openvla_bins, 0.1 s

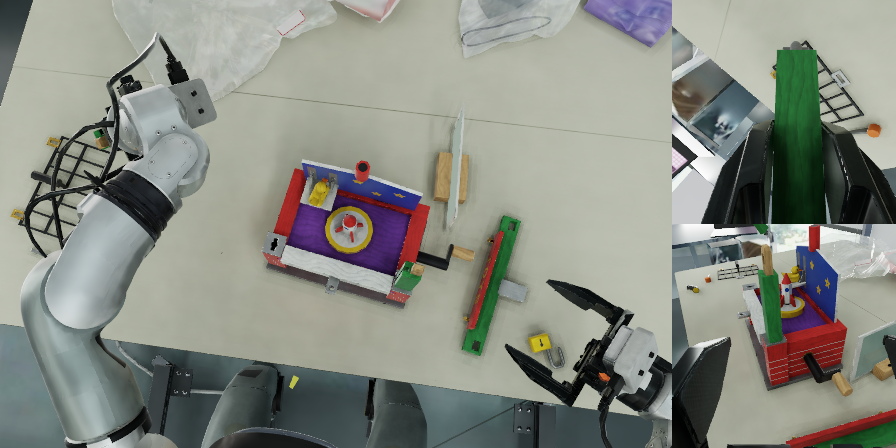R 217 103 639, -80 -53 27, 59 -78 21, 82. L -251 -109 694, -47 -7 88, 34 91 25, 22. Camera 837, 0 -24 -97

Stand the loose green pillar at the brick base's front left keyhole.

128 128 128 128 128 128 255 131 130 127 119 126 139 0
